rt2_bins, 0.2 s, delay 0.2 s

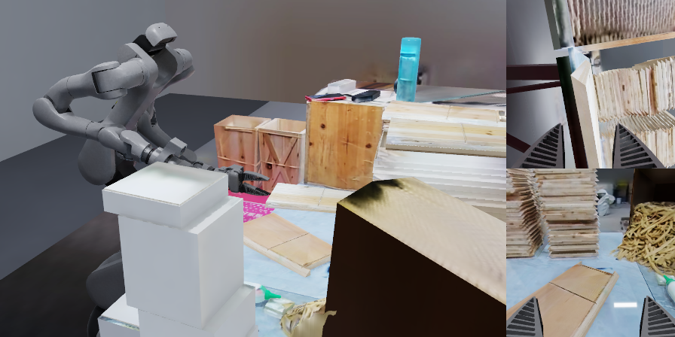R 340 -250 193, 93 2 -36, 1 -100 -2, 119. L 335 253 15, 99 -10 -4, 2 -15 99, 60. Camera 980 -1668 833, -32 88 -34, 94 34 0

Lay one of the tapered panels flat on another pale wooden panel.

0 128 128 128 128 128 128 3 129 128 125 116 128 130 129
